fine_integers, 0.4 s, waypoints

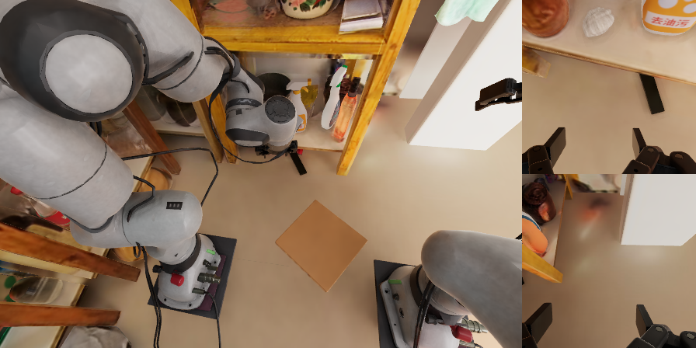R 343 -395 385, 47 0 -88, 0 -100 0, 88. L 385 115 84, 33 11 -94, 23 -97 -3, 75. Camera -122 18 783, 50 16 -85, 17 -98 -9
34337,-39455,38475,-30482,-2,-7583,8840,38499,11471,8363,-30058,-3476,-5258,7497

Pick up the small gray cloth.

34337,-39455,38476,-30482,-2,-7583,8840,48400,13696,7664,-27020,-3857,-12777,7541
